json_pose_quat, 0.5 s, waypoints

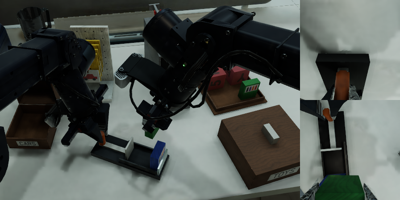R 345 -7 144, 23 33 -92, 81 -58 -1, 44. L 382 103 47, -16 -28 -95, 87 -50 0, 15. Camera -37 54 602, 67 -10 -73, -14 -99 0
{"right": {"position": [0.345, -0.007, 0.144], "rotation": [0.099, -0.871, -0.446, -0.180], "gripper": 0.044}, "left": {"position": [0.382, 0.103, 0.047], "rotation": [0.082, 0.855, 0.493, -0.141], "gripper": 0.015}}

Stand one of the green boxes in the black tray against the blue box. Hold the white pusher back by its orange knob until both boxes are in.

{"right": {"position": [0.330, 0.015, 0.086], "rotation": [0.107, -0.848, -0.490, -0.175], "gripper": 0.033}, "left": {"position": [0.382, 0.104, 0.047], "rotation": [0.082, 0.855, 0.493, -0.140], "gripper": 0.007}}
